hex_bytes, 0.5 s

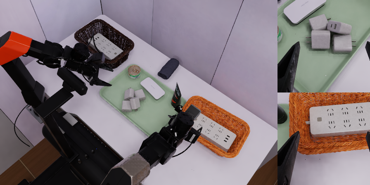R 202 912 457, 58 52 63, 73 1 -68, 77. L -127 923 680, 85 52 -3, -3 0 -100, 76. Camera 1115, 0 84 55, 100 0 0

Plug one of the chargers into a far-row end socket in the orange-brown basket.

80080080080080080030D76F7C690A74E761B84605
